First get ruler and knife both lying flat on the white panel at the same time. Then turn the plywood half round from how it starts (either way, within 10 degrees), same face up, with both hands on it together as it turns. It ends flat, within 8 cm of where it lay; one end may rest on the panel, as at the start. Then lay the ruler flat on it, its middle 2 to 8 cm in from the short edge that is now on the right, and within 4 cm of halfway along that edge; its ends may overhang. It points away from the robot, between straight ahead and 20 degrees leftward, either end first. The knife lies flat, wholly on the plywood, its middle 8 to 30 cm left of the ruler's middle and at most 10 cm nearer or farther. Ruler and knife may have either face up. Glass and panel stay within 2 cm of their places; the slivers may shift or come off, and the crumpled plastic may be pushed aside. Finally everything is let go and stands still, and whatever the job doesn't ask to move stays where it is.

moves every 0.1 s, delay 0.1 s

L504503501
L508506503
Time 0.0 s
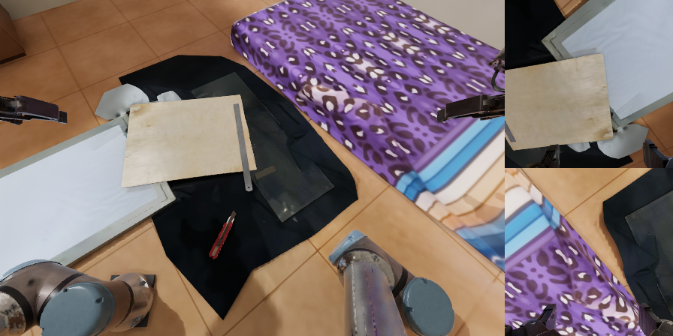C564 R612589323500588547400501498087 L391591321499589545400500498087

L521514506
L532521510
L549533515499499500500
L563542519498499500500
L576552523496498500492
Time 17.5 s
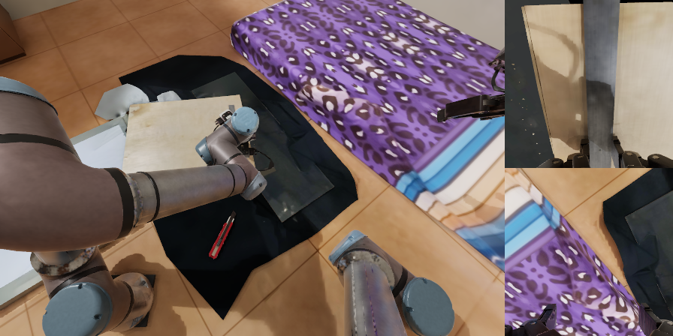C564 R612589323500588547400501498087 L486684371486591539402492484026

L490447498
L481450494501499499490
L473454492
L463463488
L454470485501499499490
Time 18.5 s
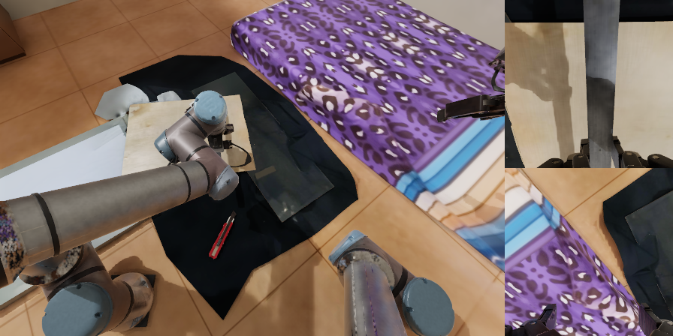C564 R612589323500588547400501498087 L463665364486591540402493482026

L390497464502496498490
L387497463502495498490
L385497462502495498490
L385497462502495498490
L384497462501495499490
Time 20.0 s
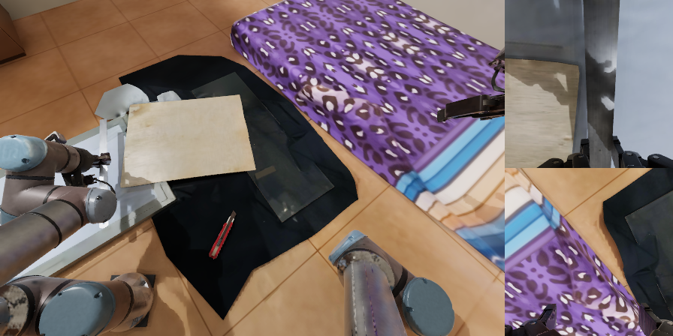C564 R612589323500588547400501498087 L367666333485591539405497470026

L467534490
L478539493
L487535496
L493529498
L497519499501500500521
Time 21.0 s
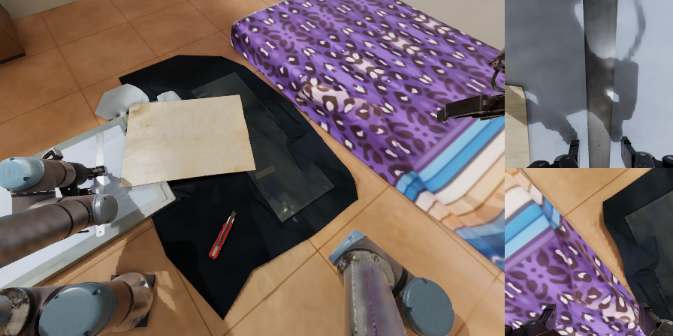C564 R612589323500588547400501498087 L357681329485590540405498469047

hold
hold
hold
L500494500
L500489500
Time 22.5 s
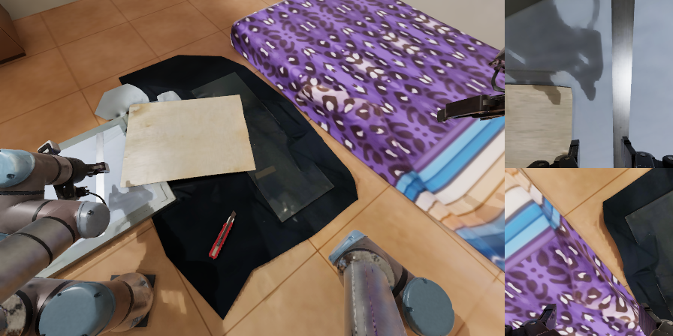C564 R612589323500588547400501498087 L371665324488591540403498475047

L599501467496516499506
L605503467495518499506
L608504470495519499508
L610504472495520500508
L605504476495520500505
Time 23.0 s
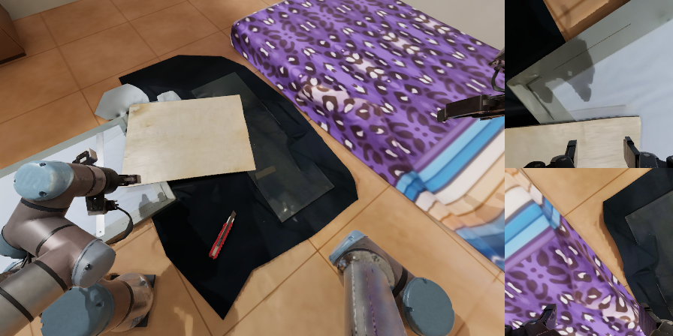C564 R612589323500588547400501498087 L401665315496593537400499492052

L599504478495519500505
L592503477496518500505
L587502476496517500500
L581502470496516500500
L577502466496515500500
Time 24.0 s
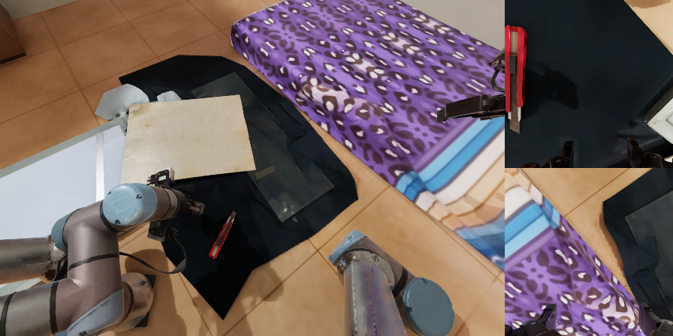C564 R612589323500588547400501498087 L453668295508596528404500527059

L560501429497512501500
L551501438498510500500
L544501446498508500500
L533501459499505500500
L524500470499504500500
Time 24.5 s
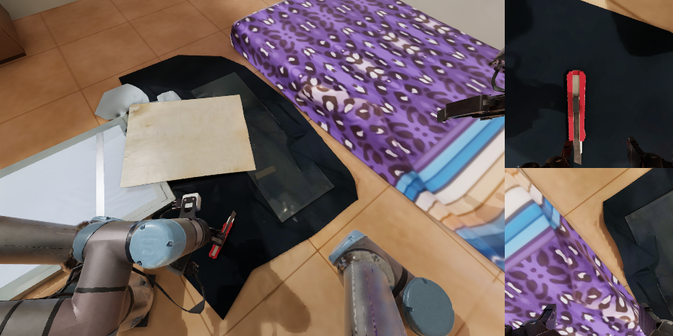C564 R612589323500588547400501498087 L470668276511597524408500539059

L515500480
L509499489
L505499494
L503499497
L501499498
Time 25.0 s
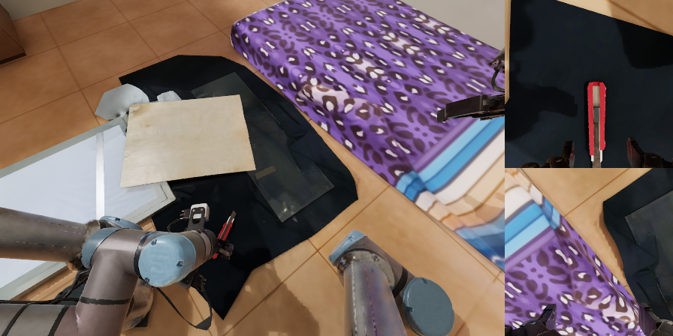C564 R612589323500588547400501498087 L475668270511597523409501541059

hold
hold
hold
hold
L501506501
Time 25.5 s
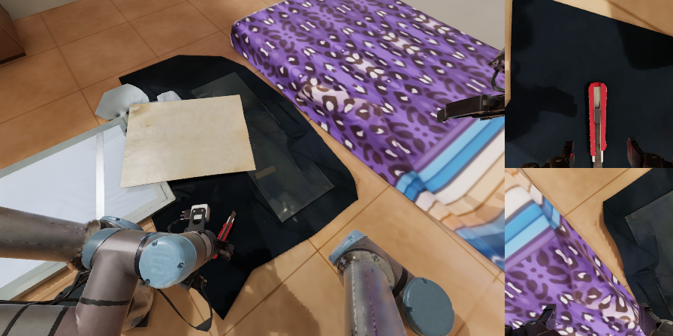C564 R612589323500588547400501498087 L475668269511597523409501541059

L501512503
L502528506501500501500
L502543509
L502552511
L503556513
L502548511
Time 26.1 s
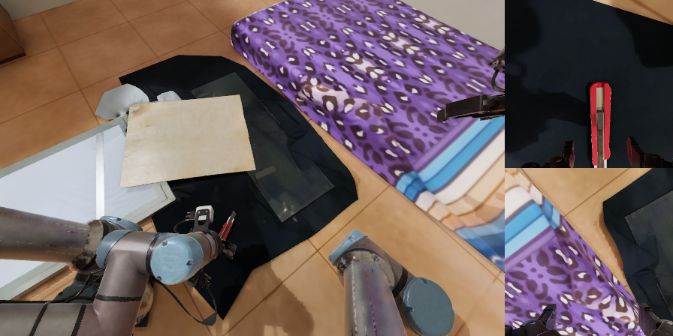C564 R612589323500588547400501498087 L476677271511597523409500541059

L501539510
L499526507500500500460
L499516504500500500460
L498509502500500500460
L498505501
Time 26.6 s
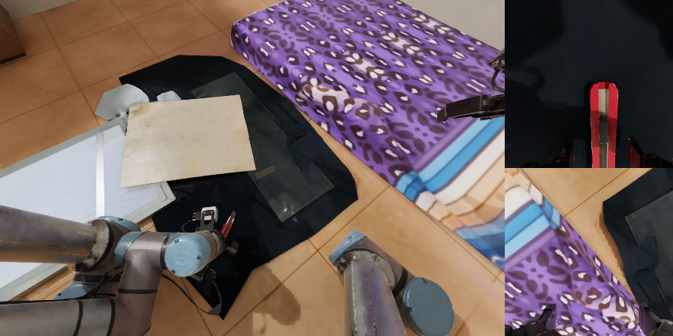C564 R612589323500588547400501498087 L477687273511597524409500541052

L498503501500500500460
L498502501500500500470
L498502501500500501472
L498502501500500501472
L498502501500500501472
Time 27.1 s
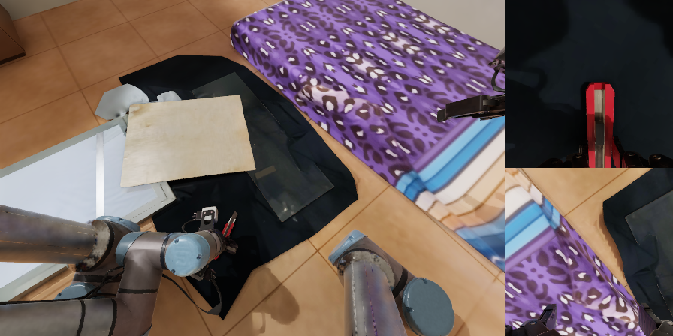C564 R612589323500588547400501498087 L477688273511597524409500541028

L498502501
L498502501
L498501501
L498501501
L498501501
L497501501
L497496500
L497491500
L497478501
L499464501
L497456504500498500490
L493451507
L487452512501496500490
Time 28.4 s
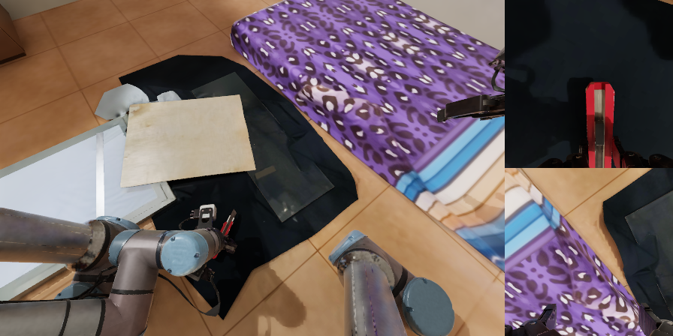C564 R612589323500588547400501498087 L476681274510597524409500541028

L481455517501496500490
L474462523501495500490
L468468529500495500490
L461477536500494500490
L455484541500493500490
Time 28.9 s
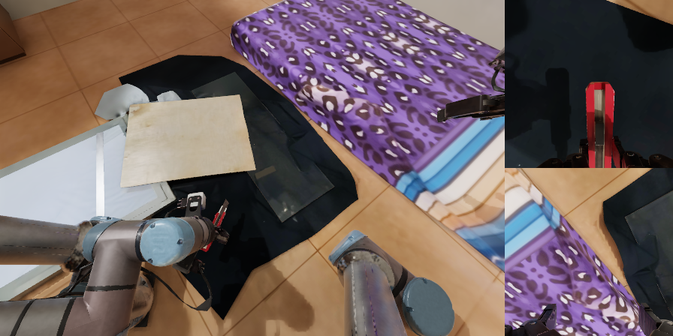C564 R612589323500588547400501498087 L470668279509597525407499537028

L446490549500491500490
L439494555500489500490
L434497556500488500490
L432498555501488500490
L428499550501487501490
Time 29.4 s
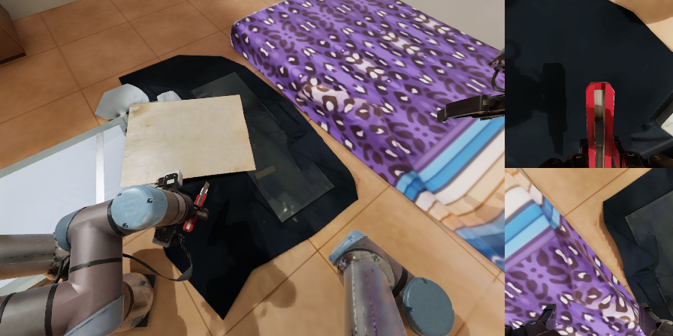C564 R612589323500588547400501498087 L454665294507597525404499528028

L426500545501487501490
L423500537500487501490
L421501530500487501490
L416501521500486500490
L412501515500485500490
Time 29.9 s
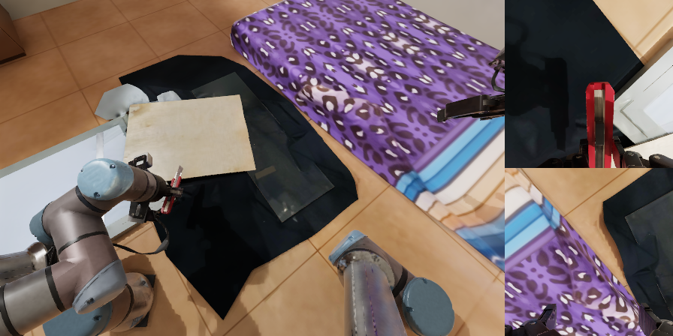C564 R612589323500588547400501498087 L432665307502596526401499514028

L403501510500484500490
L395500506500483501490
L389500505500482501490
L384500505500482501490
L383500508500482501490
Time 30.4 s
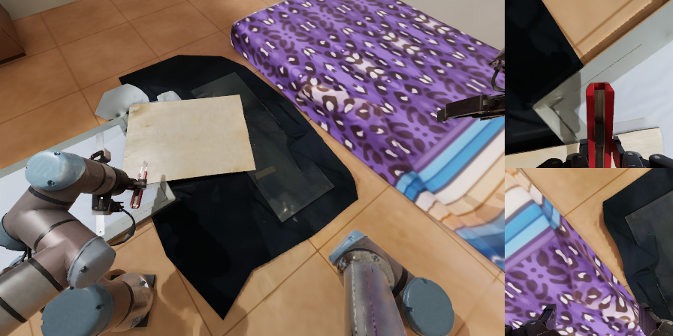C564 R612589323500588547400501498087 L403665311497596526400498497028

L382499512501483501490
L384499516501484501490
L385500519501485500490
L394502520501487500490
L401503520500488500490
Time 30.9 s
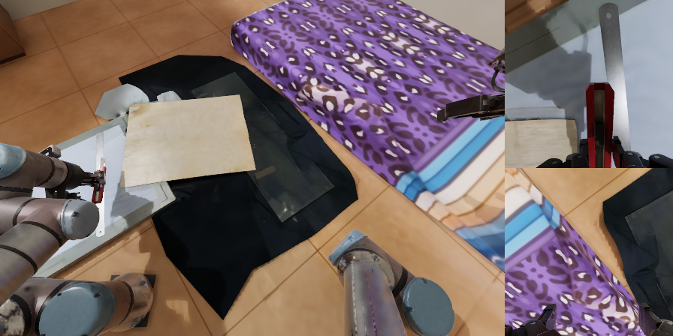C564 R612589323500588547400501498087 L369665315492596526402497480028

L414508519500490500490
L424513517500492501490
L438521514500494501490
L450529511500496500490
L465535508
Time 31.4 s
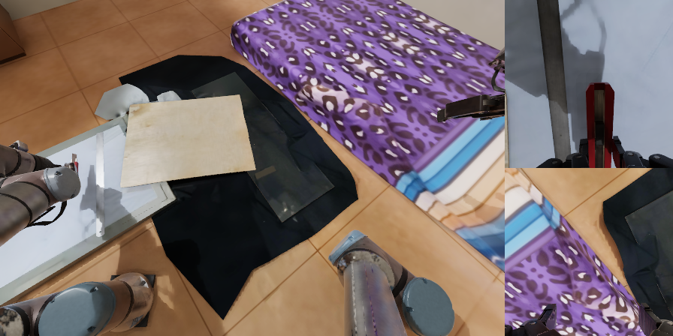C564 R612589323500588547400501498087 L344668321489596525405497470028

L477539505
L486534503
L493528501
L496519499500500500534
L498512499500500500534
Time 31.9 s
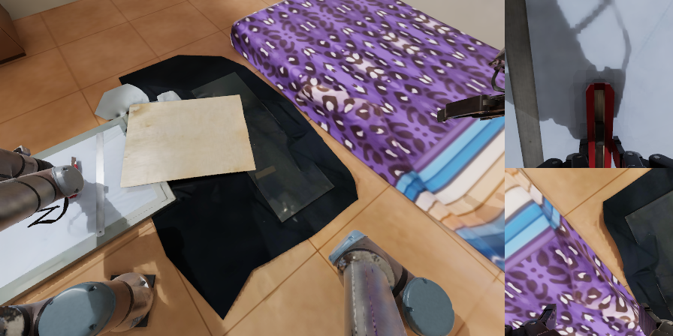C564 R612589323500588547400501498087 L336678323489596525405497469028

L499507499500500500534
L500504499500500500534
L500502499500500500525
L500501498500500500511
hold
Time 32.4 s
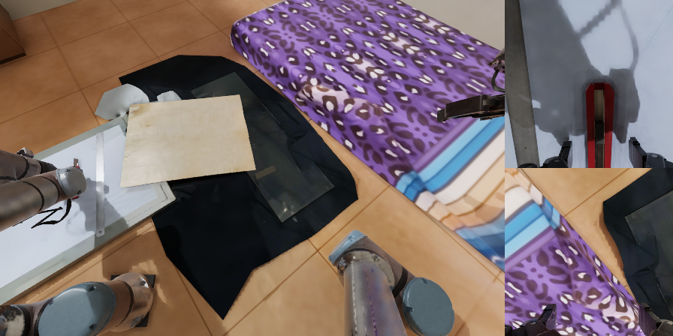C564 R612589323500588547400501498087 L336680323489596525405497469062

hold
hold
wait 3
R495503500 L500495501
R491506500 L500491501
R478515500 L501480502
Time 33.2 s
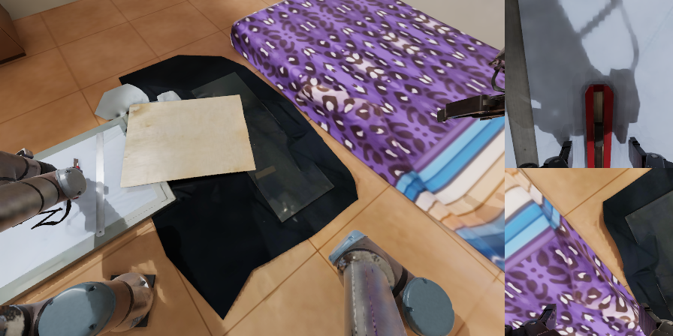C564 R612589323500588547400501498087 L336680322489596525405497469061

R466523500499499500500 L501471504
R447535499498499501488 L506465509
R432545499498498501488 L511463515
R418554499497498502478 L518466524
R409560499497497502478 L524470531499501500500
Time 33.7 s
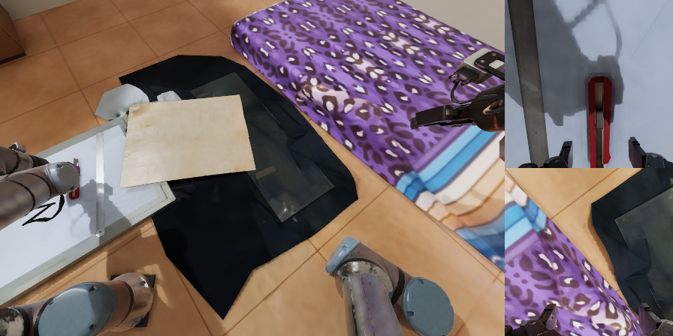C564 R600597324499589546400501497083 L337672324489596525405498469061

R403564498496497502478 L532477542
R400567498496497502481 L539483550
R398568497495496502480 L548489561499502501491
R397569497495496502482 L555494570499503501491
R397569497495496502480 L561497578498503500483
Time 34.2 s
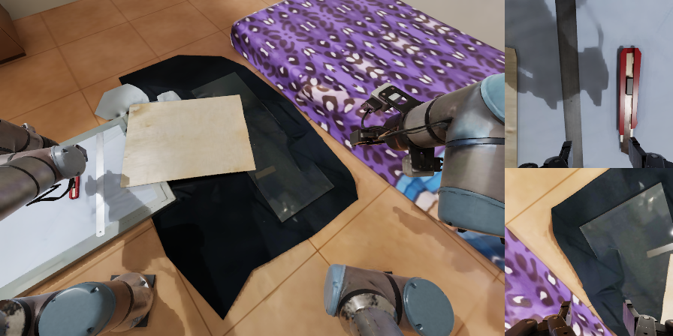C564 R571616324496591542400498494058 L347665337489596524405497470061

R397569497495496503482 L566498583498504500483
R397569496495496503479 L568499586498504500483
R397569496494496503482 L570499587498504500484
R397570496494496502479 L570500588498504500484
R397570496494496502481 L570500588498504500484
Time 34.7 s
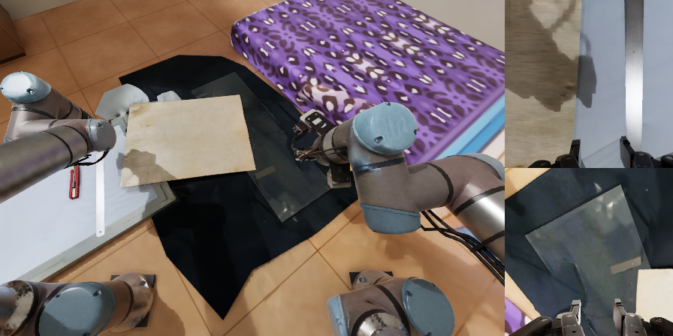C564 R540636324491593537401495490035 L366664361490597523404497474041

R396569496495496502479 L571500588498504500484
R396569497495496502482 L571500588498504500485
R396567497495496502479 L571500587498504500483
R396566497495496502482 L571500587498504501485
R393560497495497502487 L570501586498504501484
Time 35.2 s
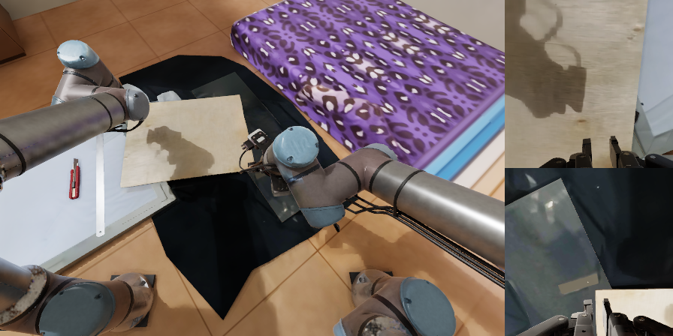C564 R509657323488594531401492486012 L387664388491597521403496478022

R391556497496497502489 L569503586498504501485
R389547497496497501500 L566507583498503500486
R388539498497498501500 L564511580499503500486
R394531498 L558517572499502500493
R399525498 L554521565499501500493
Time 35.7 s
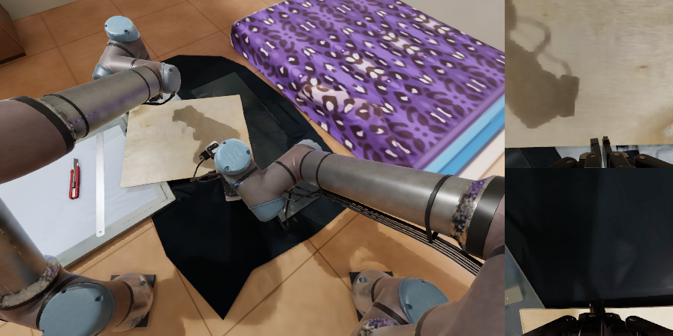C564 R477672323485595526402489484001 L407665413492598520402496482003

R413519497 L545522555
R425515498 L538523546
R444511498 L528519534
R458508498 L521516525
R474506499 L514511516
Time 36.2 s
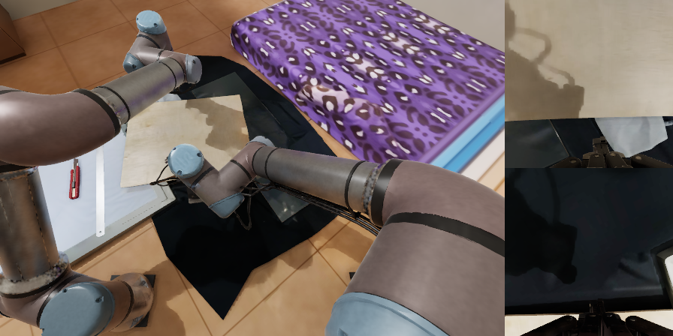C564 R452677323485596525402489483001 L420670429492598520402496482000

R484504499 L509507509
R492503499 L505505505
R496502499 L503503502
R498501499 L502503501
L502502501
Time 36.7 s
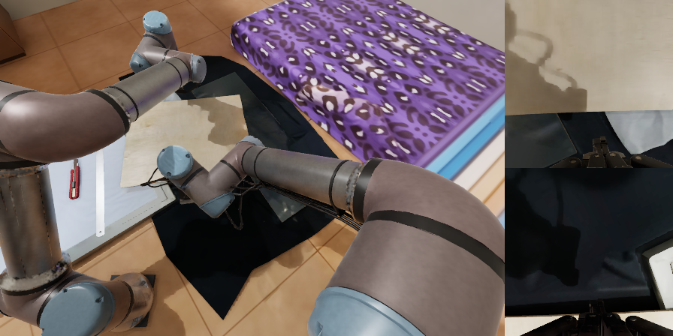C564 R447678322485596525402489483001 L422672432492598520402496482000

L502502500
hold
hold
hold
hold
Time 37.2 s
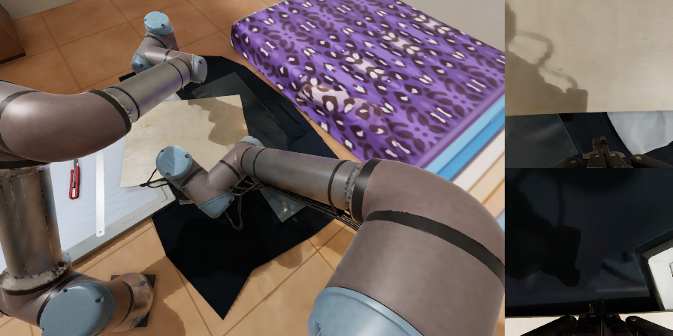C564 R446678322485596525402489483001 L423673433492598519402495482000

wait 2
R499504502 L498505500499500500500
R498508504499499500500 L498511500497500500500
R497518505497499500500 L496524499491500499500
R497526506495499500500 L495535499486499497500
R497528508495499500500 L495540498485499497500
R497527509496499500500 L497541497486499497500
R497519512 L499531492490499498500
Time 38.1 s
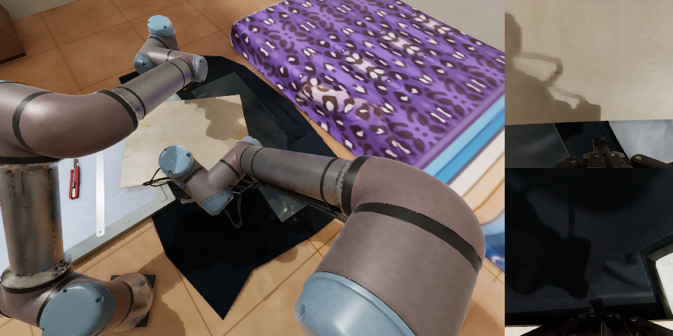C564 R446684323485596522402489483001 L422680432493599510402495482000

R497512514 L501521488493500499500
R498506513 L501512487496500499500
R498503511 L501506488
R499499507 L501501491
R500496505 L501494495
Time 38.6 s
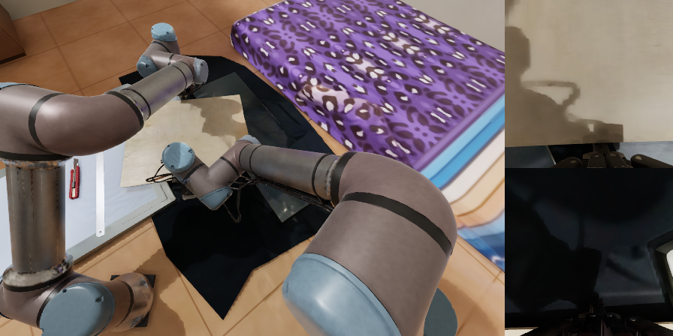C564 R445688326485597520402489482001 L422687429494600502402495482000

R500490505 L501490497
R500486505 L501487497
R500484505 L501486497
R499482505 L501486498
R499485506 L501489498
